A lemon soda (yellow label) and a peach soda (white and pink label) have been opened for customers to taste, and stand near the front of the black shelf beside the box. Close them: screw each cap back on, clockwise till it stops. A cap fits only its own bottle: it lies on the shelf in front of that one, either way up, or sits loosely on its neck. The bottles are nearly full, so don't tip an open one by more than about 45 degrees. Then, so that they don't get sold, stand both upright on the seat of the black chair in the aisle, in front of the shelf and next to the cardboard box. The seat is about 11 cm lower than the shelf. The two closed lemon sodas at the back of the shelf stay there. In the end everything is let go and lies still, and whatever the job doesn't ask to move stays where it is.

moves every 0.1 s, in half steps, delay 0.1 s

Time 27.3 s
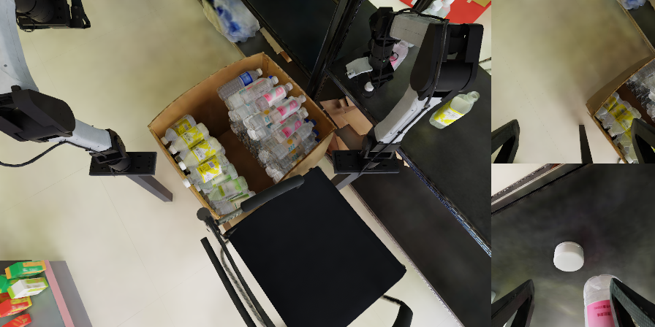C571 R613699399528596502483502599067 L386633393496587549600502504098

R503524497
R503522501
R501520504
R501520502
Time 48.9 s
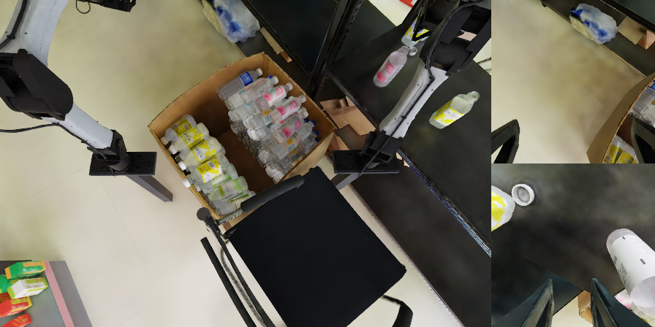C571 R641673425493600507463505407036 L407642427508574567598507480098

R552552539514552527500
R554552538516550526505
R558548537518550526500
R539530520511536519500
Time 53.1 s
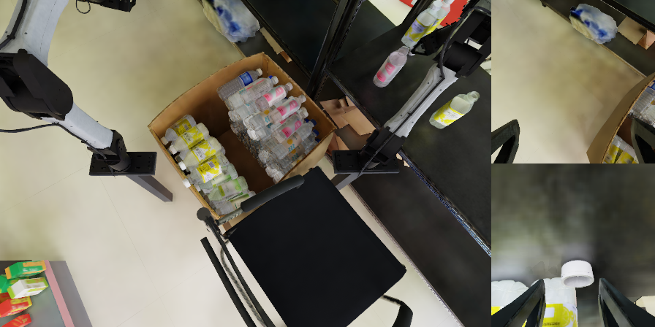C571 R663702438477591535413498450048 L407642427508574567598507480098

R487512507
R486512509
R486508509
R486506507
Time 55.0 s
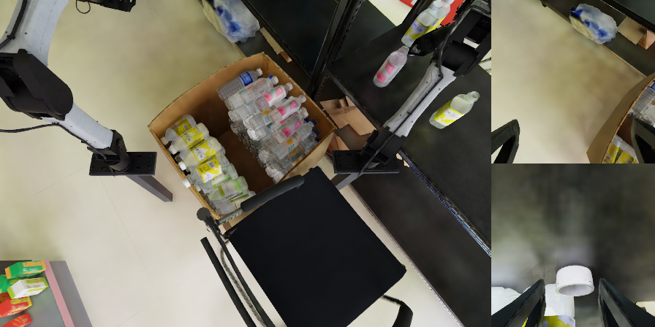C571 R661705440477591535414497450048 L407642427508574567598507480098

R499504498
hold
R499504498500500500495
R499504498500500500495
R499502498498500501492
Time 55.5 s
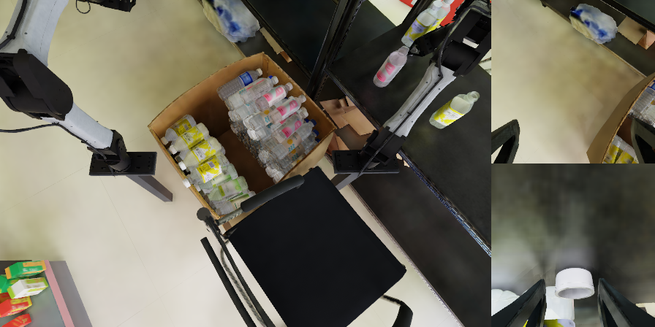C571 R661706440477591535413497450045 L407642427508574567598507480098

R500498500500500500492
R501498502500500500492
R501498502500500500492
R501498502500500500492
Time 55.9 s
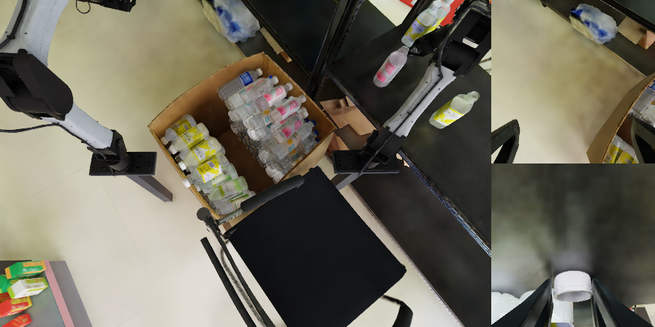C571 R661706439477591535414497450034 L407642427508574567598507480098

R501498502500500500492
R501496502500500500492
R501496502500500500495
R503496503502500499495
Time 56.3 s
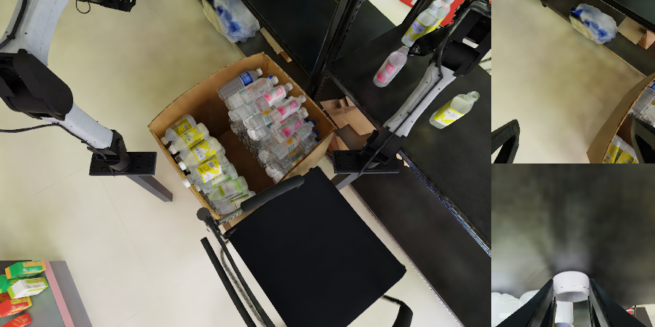C571 R661706439477591534413497450030 L407642427508574567598507480098

R503496503502500499506
R501496502
R501496502
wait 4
R501494497 L508502504501504504494
R504488494 L515504507504508505494
R502474489 L536510517508518510488
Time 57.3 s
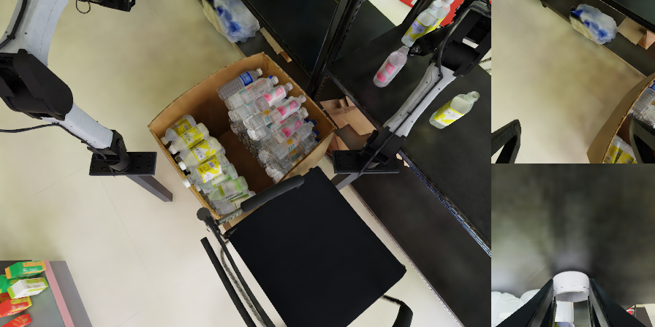C571 R661706439477591534413497450030 L408642428508573567598508480094

R504460486501496497500 L552518520509524514488
R490440484505492496500 L567526523510532518488
R482420485508486493500 L573534525512534521488
R483418489512488492500 L556534520507526519488
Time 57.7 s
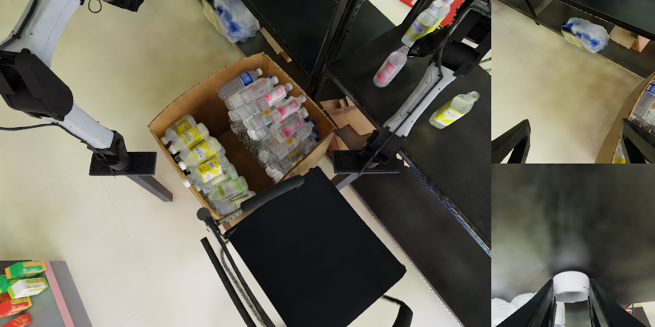C571 R658704436474592530414492449030 L419642432516566573593516466074

R465410491514482491500 L552538515505524520488
R442416487510478492500 L553536517507524519488
R429424485509474495500 L559536517509526520488
R426424482509472495500 L562540512509528520488
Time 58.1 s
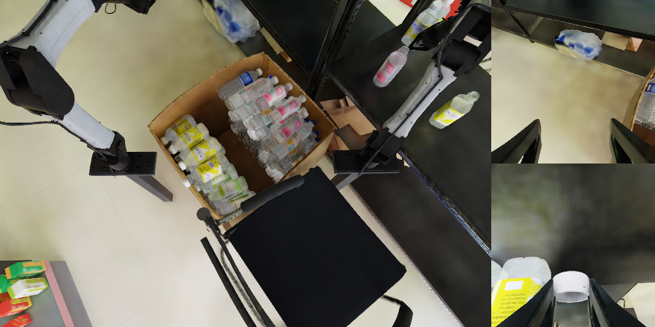C571 R652694436474591531419496442030 L428645435521562575586526455056

R426424477509472497500 L563542510509528520488
R424424476511472496500 L564540507509526520488
R445442483511480496500 L544534505503518516488
R441442478510480499500 L543534502504518518488
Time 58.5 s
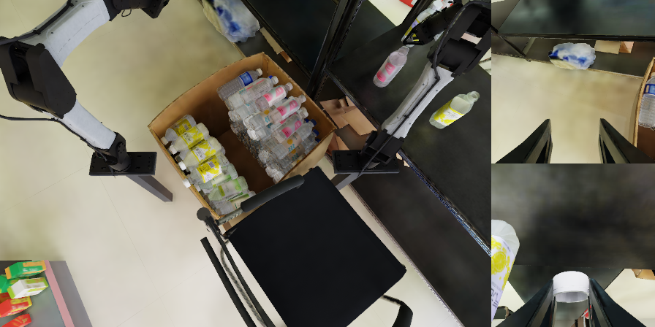C571 R642685434472591530426500432030 L439648436527559576576535446038

R436444470508478499500 L550532503508520516488
R423436464510474499500 L564536501510524518488
R441444476512478498500 L546538498505518515488
R441444472513478500500 L545538497506518517488
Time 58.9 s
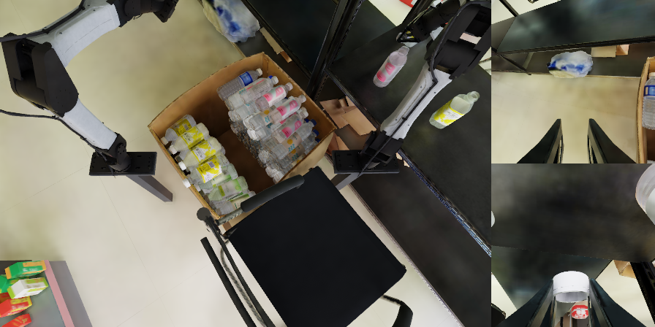C571 R633679431470591528433501426030 L447649436532555577568543441019

R435450461509476501500 L554534496510520516491
R423446455509472501500 L567536491512524517500
R440450468511478500500 L546540492505518515500
R443450465513478500500 L543540491508516516500
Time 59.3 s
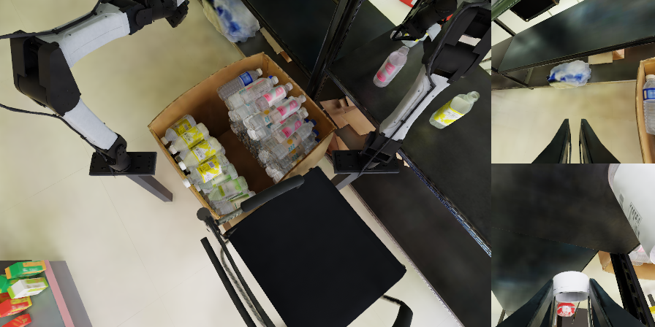C571 R625674427468591526440502420030 L455651435538551578560551438011

R439456454511476500500 L553534488512518515500
R426452446509472501500 L566538483512524517500
R443458459511478500500 L546538486507518514500
R445460458511478500500 L543538485508516516500
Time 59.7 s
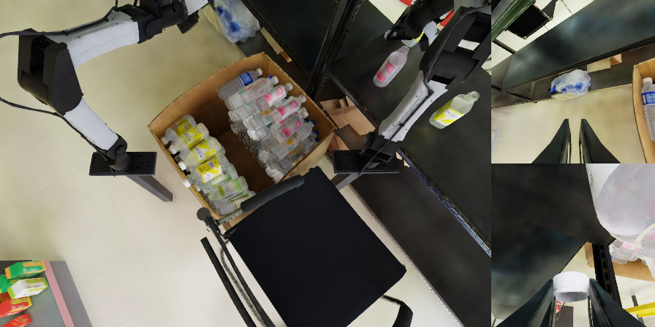C571 R615668421465590525450505413030 L465653432544546577549559437011

R441464447509476501500 L552536479512518515500
R429460438509470501500 L567538474517524517500
R447464453511476500500 L546538481510516516500
R450468450511476502500 L543540478508516516505
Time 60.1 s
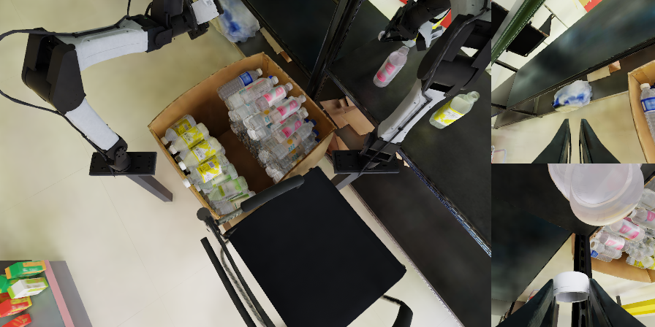C571 R608664415464590523459506409030 L473655429550541576541566437011

R444474439510474503500 L548534473514518514505
R434470428510470503500 L561536463516522515500
R450472448511478502500 L544540474510516516500
R453474445511478502500 L541540473512514515500
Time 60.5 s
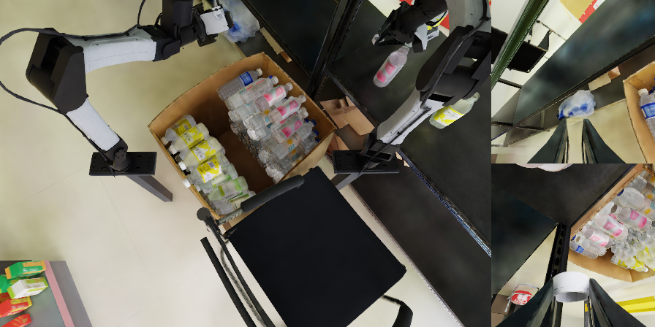C571 R600660408461590520469508405030 L482656424556537574532573440015

R451482435510474503500 L546536467515516514500
R440480421510470503500 L557538457518520515500
R456480441510476503500 L541538466510516516500
R453486447508474504500 L540538463512516515505
